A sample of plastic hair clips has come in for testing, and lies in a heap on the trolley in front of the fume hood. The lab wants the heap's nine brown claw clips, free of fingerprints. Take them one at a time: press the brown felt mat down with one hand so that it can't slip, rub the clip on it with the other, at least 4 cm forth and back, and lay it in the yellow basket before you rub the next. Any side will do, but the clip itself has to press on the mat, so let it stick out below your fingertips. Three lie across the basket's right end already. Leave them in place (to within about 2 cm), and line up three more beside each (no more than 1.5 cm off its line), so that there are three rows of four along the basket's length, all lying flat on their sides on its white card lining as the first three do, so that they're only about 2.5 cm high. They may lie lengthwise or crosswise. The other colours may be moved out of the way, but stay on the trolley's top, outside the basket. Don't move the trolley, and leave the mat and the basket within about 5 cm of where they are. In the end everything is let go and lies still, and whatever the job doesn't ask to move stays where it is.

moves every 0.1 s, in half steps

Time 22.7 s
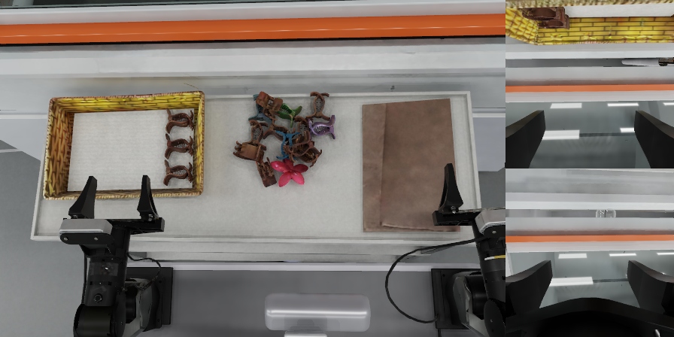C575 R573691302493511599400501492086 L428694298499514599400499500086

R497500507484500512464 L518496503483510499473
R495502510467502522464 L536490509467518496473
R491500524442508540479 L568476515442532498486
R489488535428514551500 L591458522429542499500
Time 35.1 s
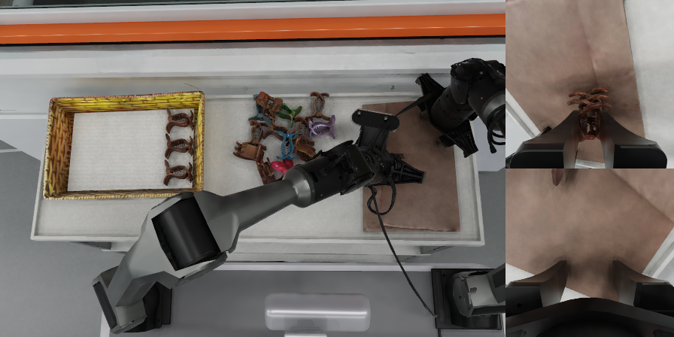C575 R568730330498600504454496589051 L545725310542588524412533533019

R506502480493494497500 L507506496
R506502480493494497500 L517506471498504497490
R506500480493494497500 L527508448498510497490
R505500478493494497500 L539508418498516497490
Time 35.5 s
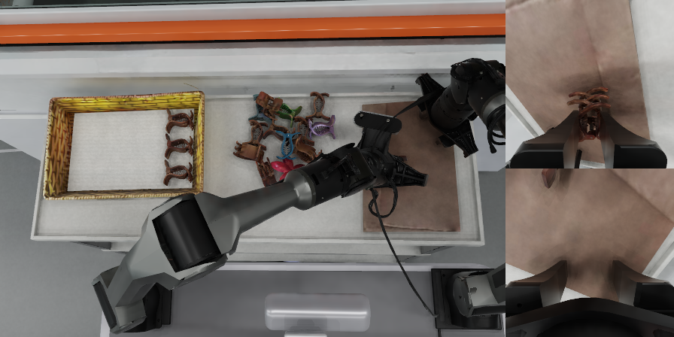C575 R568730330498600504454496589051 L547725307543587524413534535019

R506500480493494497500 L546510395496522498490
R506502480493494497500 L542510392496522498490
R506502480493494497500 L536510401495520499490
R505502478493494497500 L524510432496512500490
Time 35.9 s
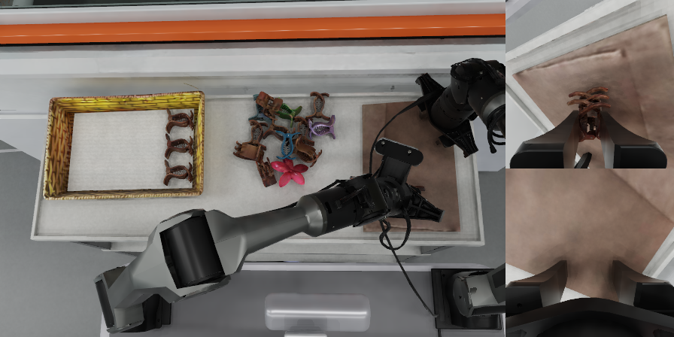C575 R568730330498600504454496589051 L553725294546587519417534545019

R505502478493494497500 L513510457496506500490
R506502480493494497500 L496510500496496500490
R506502480493494497500 L482510536496488500490
R506504480493494497500 L469510568496480500490
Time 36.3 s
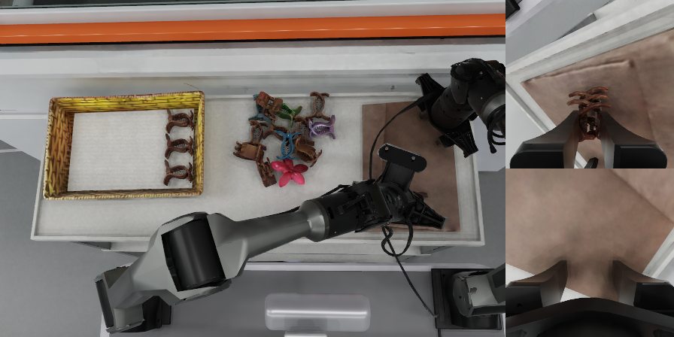C575 R568730330498600504454496589051 L553725293546587518417535544019

R506504480493494497500 L457510594496474500490
R506504480493494497500 L452510602497474499490
R506504480492494498500 L451510593498476501490
R505504478493494497500 L469510556498486501490
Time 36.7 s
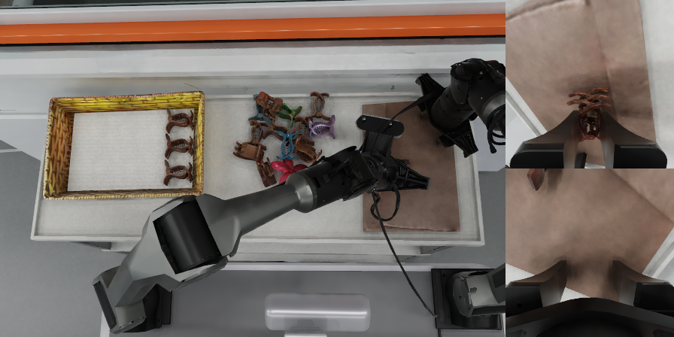C575 R568730330498600504454496589051 L547725308544587523413536533019

R504506479493494497500 L482510528498492501490
R504506479493494497500 L484482508
R506506480493496497500 L479452504499500503490
R506504480493496497500 L469418503
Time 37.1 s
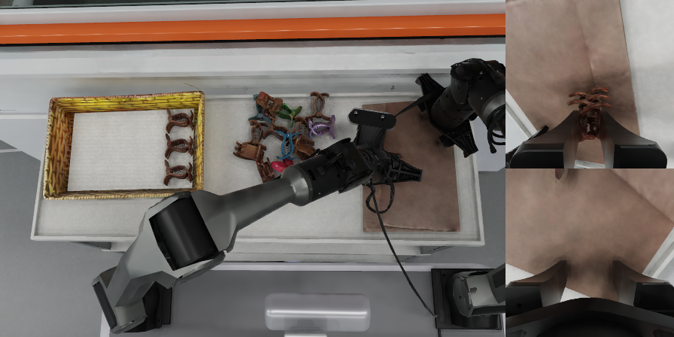C575 R568730330498600504454496589051 L543724310540589522410533530019

R506504480492496498500 L469382503503502498490
R506504480493494497500 L443376511510500497490
R506504480493494497500 L412390516511496498490
R504506479493494497500 L368426526512490504490
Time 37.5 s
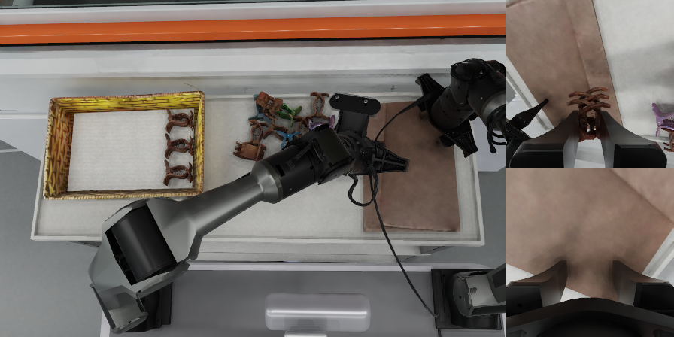C575 R568730330498600504454496589051 L531708311538589525410530530019

R506506480493494497500 L342454533512486509490
R506506480492496498500 L331470535513484511490
R506506480492496498500 L330474536512484512490
R504506479493494497500 L330482536510486513490
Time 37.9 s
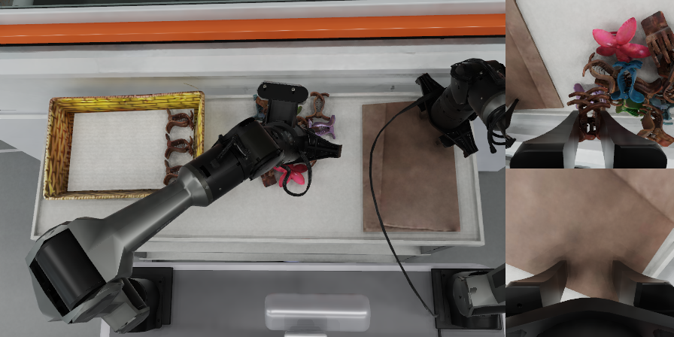C575 R568730330498600504454496589051 L502702316529590534405522523019

R504506479493494497500 L329490534507486515490
R504506479493494497500 L328498532504488514490
R506504480493496497500 L328504532502488515490
R506504480492496498500 L329506531499488514490
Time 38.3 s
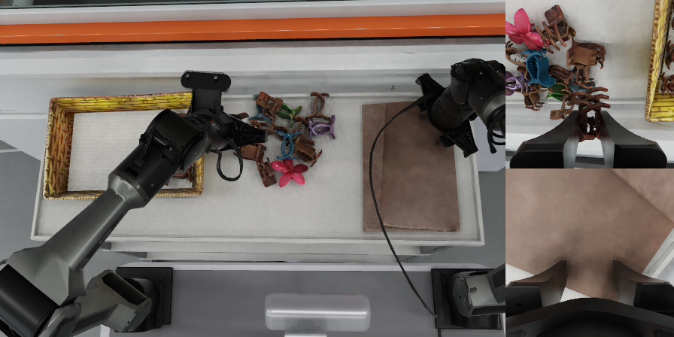C575 R568730330498600504454496589051 L475700321519590538402514516019

R506504480492496498500 L333508529497488514490
R506504480493494497500 L332508527496488512490
R504504479493494497500 L332508527495490510490
R504504479492494498500 L332510527494490509490
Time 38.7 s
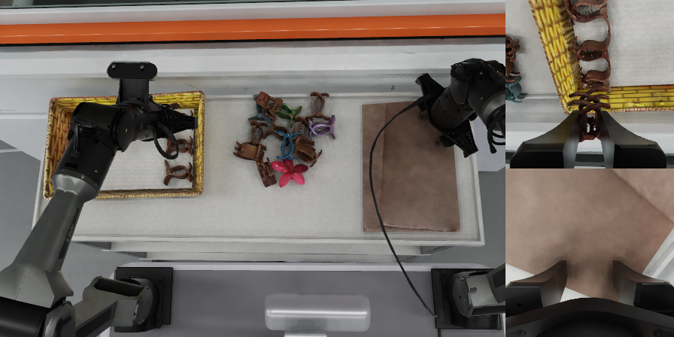C575 R568730330498600504454496589051 L444700326508592539400505508019

R506504480492494498500 L334510528492490507490
R506504480493494497500 L336506534493490504490
R504504479493494497500 L335508537495490503490
R504504479492494498500 L346520535496492500490
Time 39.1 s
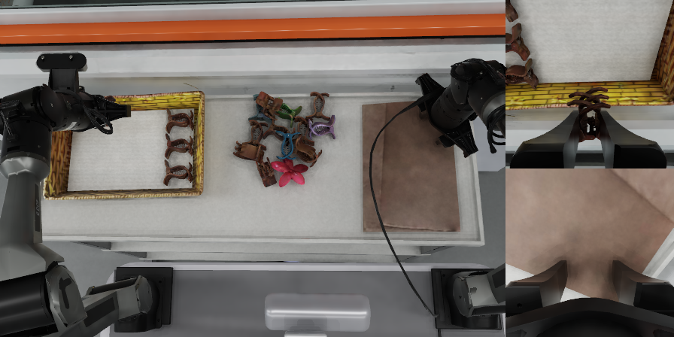C575 R568730330498600504454496589051 L411700330499593536400499500019

R505504478492494498500 L356532533497494499490
R506504480493494497500 L411560526
R504502479493494497500 L459582520
R504502479493494497500 L491588520503498493490
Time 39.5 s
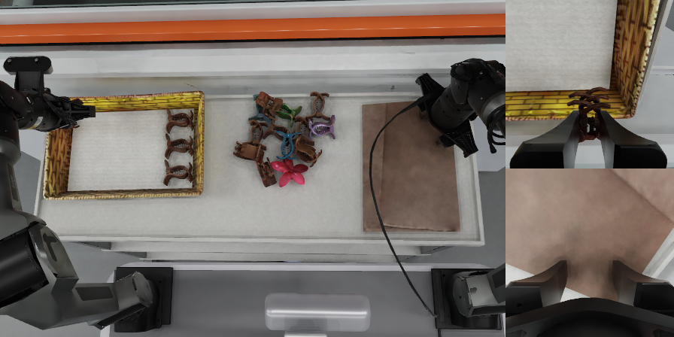C575 R568730330498600504454496589051 L396709332498594533400498499019

R506502480492494498500 L501584518503496493490
R506502480492496498500 L502554515504496495490
R505502478493494497500 L502528515504496495490
R504502479493494497500 L504512514504496495490
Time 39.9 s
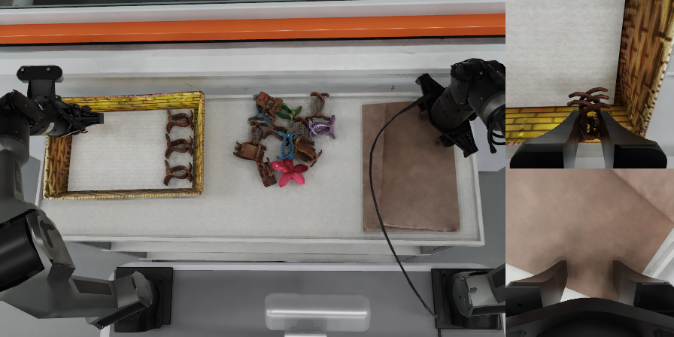C575 R568730330498600504454496589051 L395716333498594533400498500019

R504502479492494498500 L505508511504496495490
R506502480492496498500 L505508511504496495490
R506502480493494497500 L505508511504496495490
R504502479493494497500 L502508508502496496490
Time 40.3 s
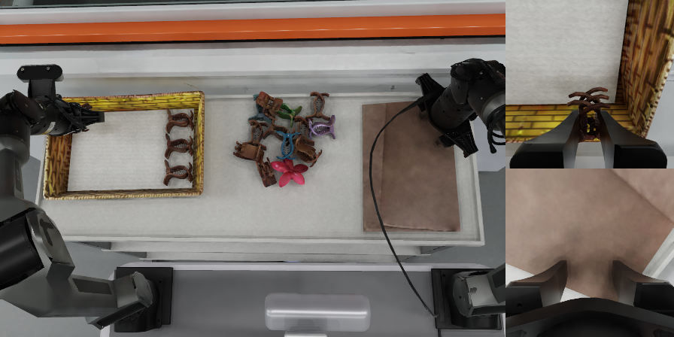C575 R568730330498600504454496589051 L396717334499594535400499499019

R504502479492494498500 L502506503
R505502478492494498500
R505502478493494497500
R504502479493494497500
R504502479492494498500
R506502480492496498500 L500518500498500501490
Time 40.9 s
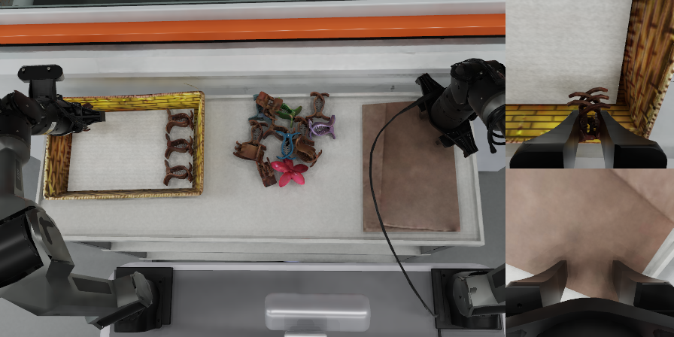C575 R568730330498600504454496589051 L396718334499594535400500498019

R506502480493494497500 L500534500498502504490
R505502478493494497500 L500546500
R504502479492494498500 L501548502
R506502480492494498500 L502530503
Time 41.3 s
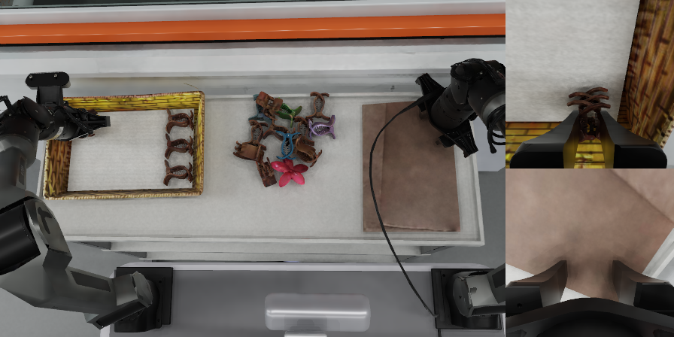C575 R568730330498600504454496589051 L395725333498594534400499497019

R505502478493494497500 L504512502
R504502479493494497500 L504502502
R504502479492494498500 L505502501
R506502480492494498500 L505502501
R506500480493494497500 L505502501
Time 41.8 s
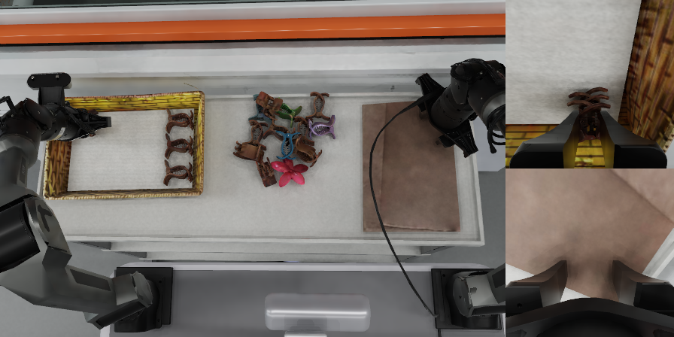C575 R568730330498600504454496589051 L395725334498594535400499497019

R504500479493494497500 L504502500
R504502479492494498500 L503502498
R506502480492494498500
R506500480493494497500
R504500479493494497500
R504502479492494498500 L502502499498500501514
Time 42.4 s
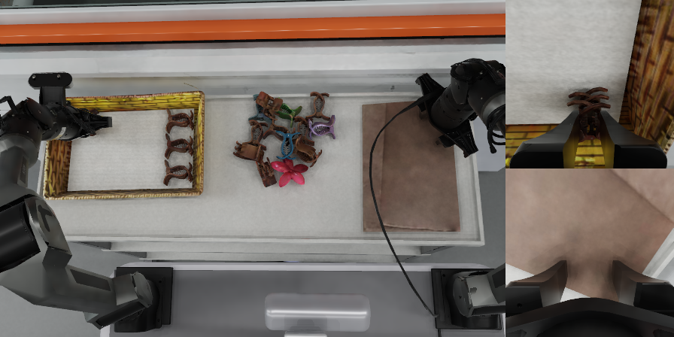C575 R568730330498600504454496589051 L396725334498594535400498498020

R506502480492494498500 L502502499498500501509
R506502480493494497500 L501502497498500501506
R504502479493494497500 L496496500
R504502479492494498500 L496496500
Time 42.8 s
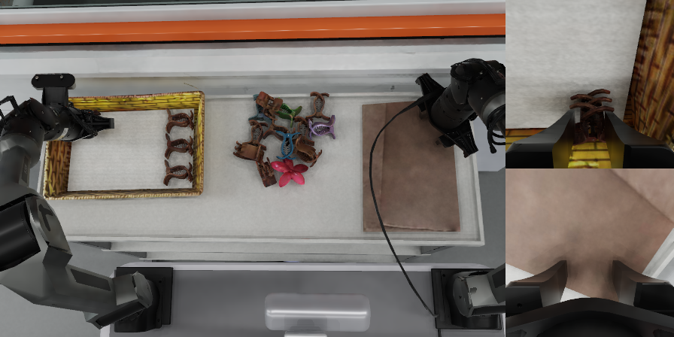C575 R568730330498600504454496589051 L396726334498594534400498499028

R505502478492494498500 L497496502
R506502480493494497500 L497496502
R504502479493494497500 L497496502
R504502479492494498500 L497468499
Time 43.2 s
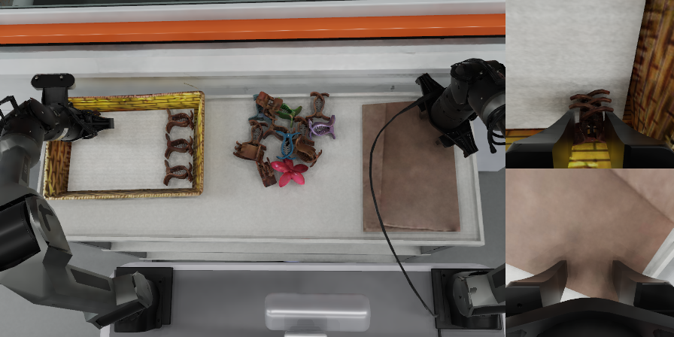C575 R568730330498600504454496589051 L396726334498594533400498499028

R505502478492494498500 L499440494502500499500
R506502480493494497500 L498406489
R504502479493494497500 L499388487
R504502479492494498500 L542404488500524504534
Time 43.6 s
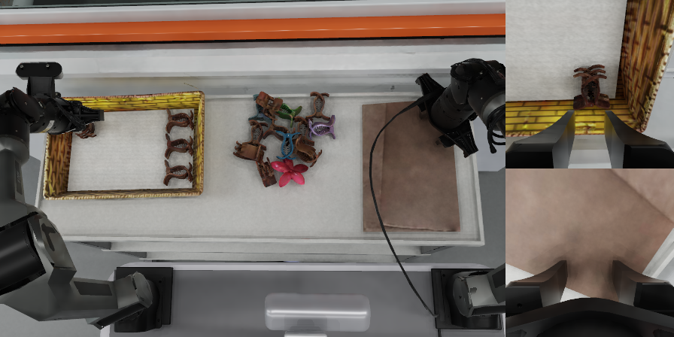C575 R568730330498600504454496589051 L397712333498594535400498500035

R506502480492496498500 L585428490497550511534
R506502480493494497500 L632464497493576516520
R504502479493494497500 L654484503493592519500
R504502479492494498500 L662494505494598520500
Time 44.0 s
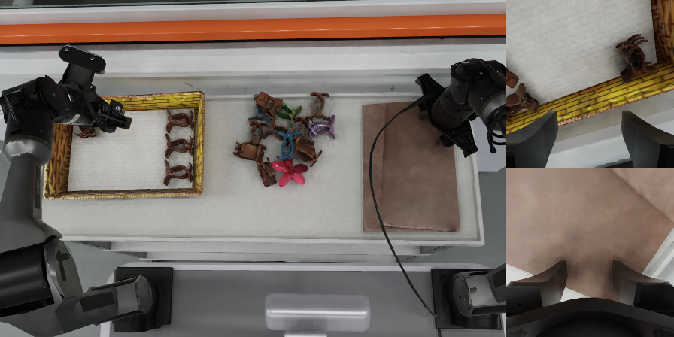C575 R568730330498600504454496589051 L417706333504595532409491540062

R506502480492496498500 L662496505496600521500
R506502480493494497500 L662496505496600521500
R504502479493494497500 L660498506498598520500
R504502479492494498500 L659502504496598521500
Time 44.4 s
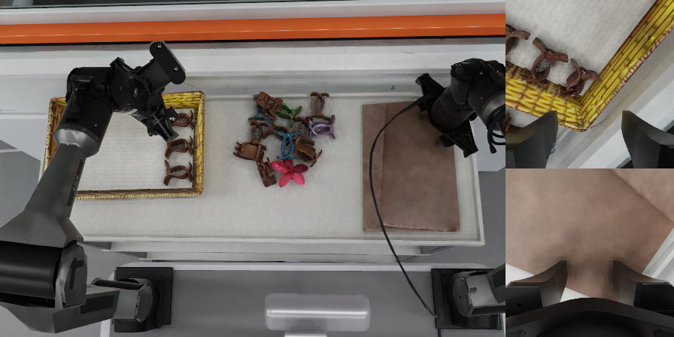C575 R568730330498600504454496589051 L445704335511596527447482583062

R506502480492494498500 L659504504497598523500
R506502480493494497500 L658504502499598522500
R504502479493494497500 L658502502501598521500
R504502479492494498500 L650500500501596521500
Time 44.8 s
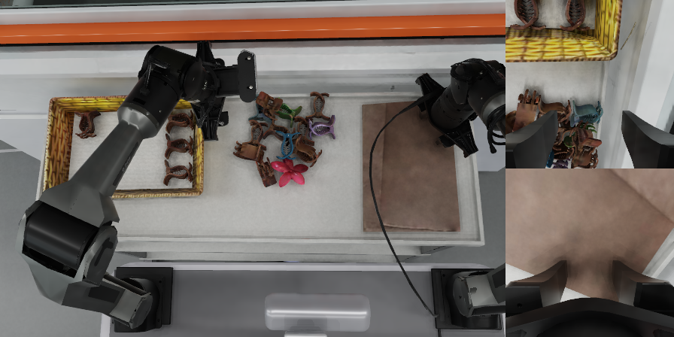C575 R568730330498600504454496589051 L472705337514597521501479598062

R505502478492494498500 L644498499503592520500
R506502480493494497500 L604510498499570517500
R504502479493494497500 L569520498495548515500
R504502479492494498500 L530516496495524510500
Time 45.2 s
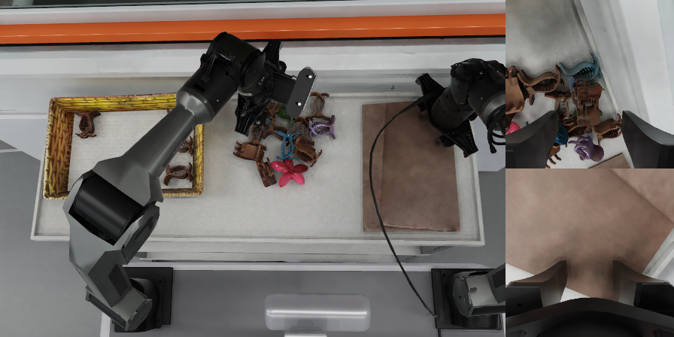C575 R568730330498600504454496589051 L490708338513598515538481590062

R506502480492496498500 L509504495496510505500
R506502480493496497500 L499492494
R504502479493494497500 L498488492
R504502479492494498500 L498490492
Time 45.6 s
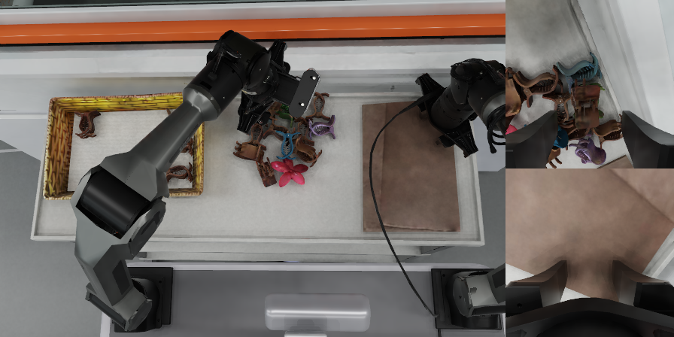C575 R568730330498600504454496589051 L491709338512598514540482590062

R506502480492496498500 L498490492
R506502480493494497500 L499490494
R504502479493494497500 L500490496
R504502479492494498500 L501492497
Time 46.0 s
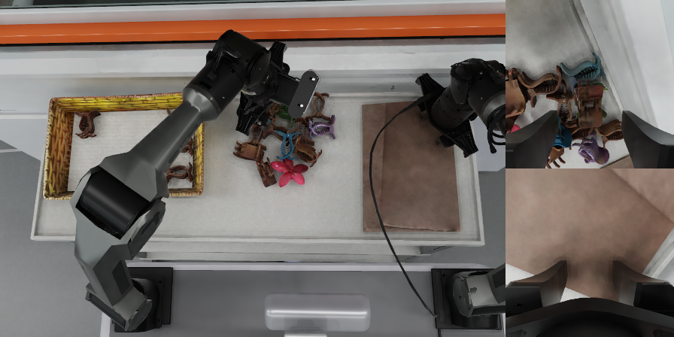C575 R568730330498600504454496589051 L490709337511599513541483590062

R506502480492494498500 L502492499
R506502480493494497500 L500496500
R504504479493494497500
R504504479492494498500
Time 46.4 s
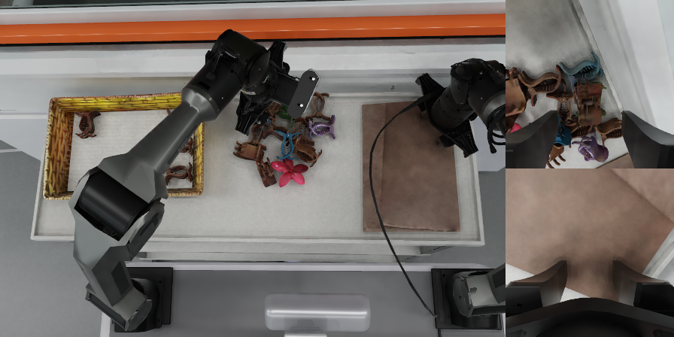C575 R568730330498600504454496589051 L490708337512598513541483589062

R505504478492494498500
R506504480493494497500
R504504479493494497500 L500506500
R504504479492494498500 L501512502
R506504480492496498500 L501518502
R506504480493496497500 L504522502498500501500
R504504479493494497500 L505522504
R504504479492494498500 L505524504
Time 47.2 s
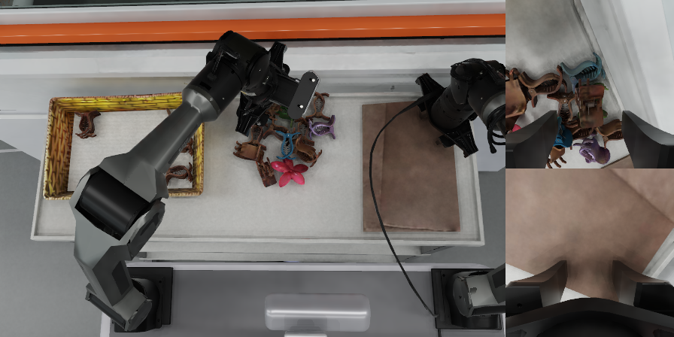C575 R568730330498600504454496589051 L490709337511599513542483589062

R506504480492496498500 L504528507
R506504480493496497500 L504530507
R504504479493494497500 L505534504498500501500
R504504479492494498500 L505530504
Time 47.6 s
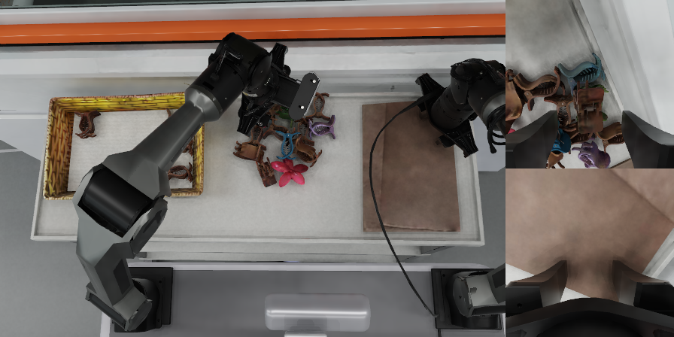C575 R568730330498600504454496589051 L491712337511599513542484589062

R506504480492496498500 L505530504
R506504480493496497500 L503530505497500502500
R504504479493494497500 L503530505
R504504479492494498500 L503532505
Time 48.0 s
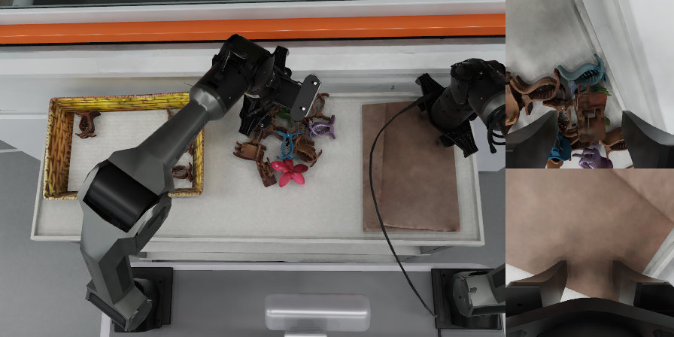C575 R568730330498600504454496589051 L491715338510599511542485590062

R506504480492496498500 L505524504
R506504480493494497500 L505524504
R504504479493494497500 L505528504
R504504479492494498500 L504532502497500502500
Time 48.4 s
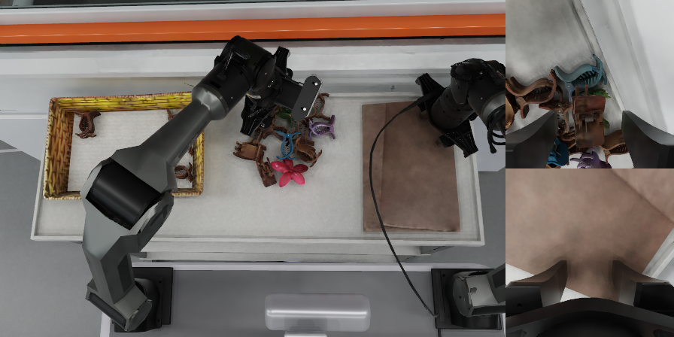C575 R568730330498600504454496589051 L491717338510599512542485590062

R506504480492494498500 L504532502
R506504480493494497500 L502524503
R504504479493494497500 L502516503
R504504479492494498500 L502512503500500500460
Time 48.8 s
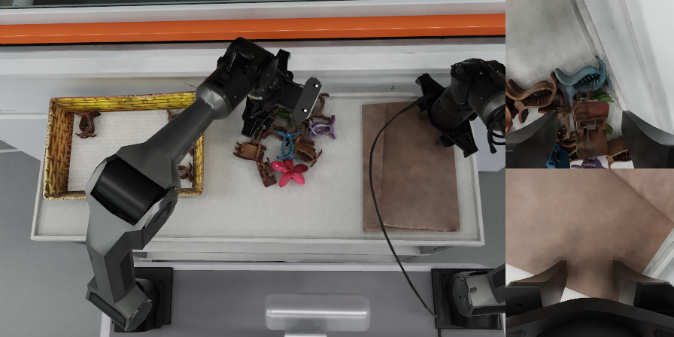C575 R568730330498600504454496589051 L491719338509599510542487590054

R505506478492496498500 L504510502500500500460
R506506480493494497500 L502510503500500500460
R504504479493494497500 L502510503500500500473
R504504479492494498500 L502510503500500500475
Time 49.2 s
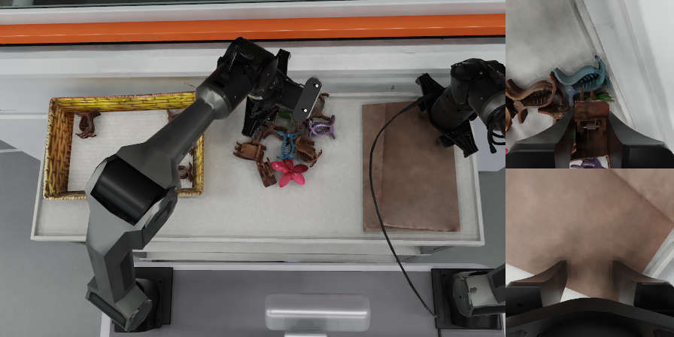C575 R568730330498600504454496589051 L491719338509599510542487590027

R506506480492496498500 L501510502500500500475
R506506480493496497500 L501510502500500500475
R504504479493494497500 L501508502
R504506479492494498500 L500500500
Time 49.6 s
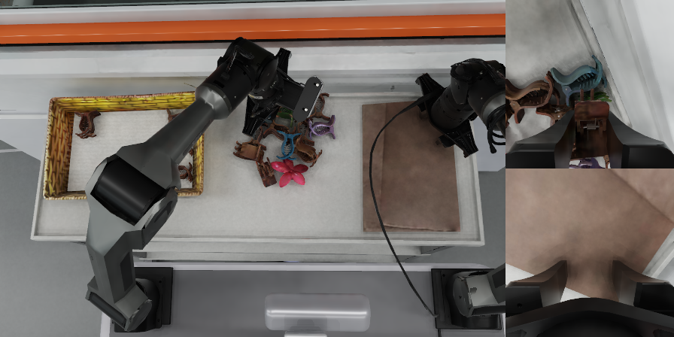C575 R568730330498600504454496589051 L492719339510599511542485590027

R506506480492496498500 L500500500500500500490
R506506480493496497500
R504506479493494497500
R504506479492494498500
R506506480492496498500 L498476497502500499490
